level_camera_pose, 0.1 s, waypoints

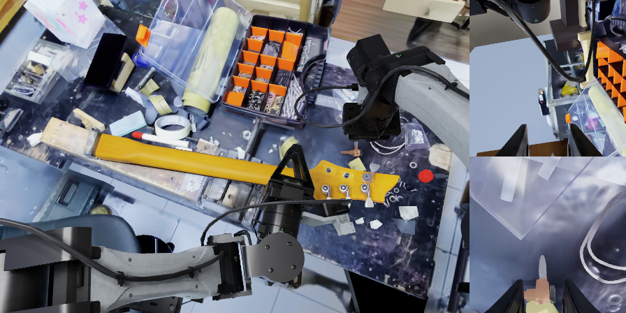R 205 677 291, 0 100 1, 100 0 -8, 28. L 46 509 188, 25 3 97, -16 99 1, 29. Camera 721, -9 93 35, 100 10 0
R551669323500600501600500492028 L512627297525503597484599501029

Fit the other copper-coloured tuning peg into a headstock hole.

R551669323500600501600500493028 L512627297525503597484599501030
